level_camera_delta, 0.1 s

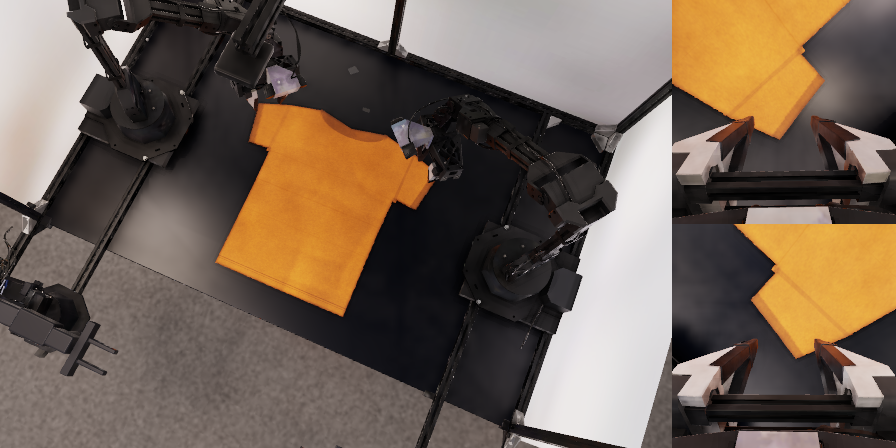R 201 1197 445, -18 95 -27, -28 21 94, 55. L -163 1201 608, -7 95 -32, -87 -21 -44, 56. Camera 1281, 0 97 25, 100 0 0

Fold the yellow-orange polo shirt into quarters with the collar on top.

R502504471521458494500 L478503484520542489499
